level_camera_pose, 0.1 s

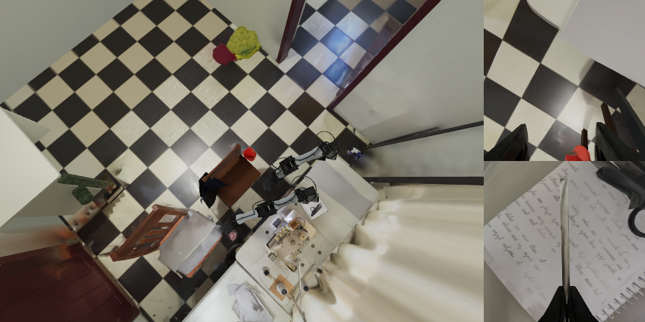R 482 1717 119, 47 88 -5, -13 1 -99, 5. L 559 1572 415, 23 96 13, -21 18 -96, 46. Camera 1779, 0 97 23, 100 0 0
R621929280547588495487501401005 L640893354523596513479518404046

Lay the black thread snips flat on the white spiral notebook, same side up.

R624932279546588491483499402000 L639884355532593517487522403047
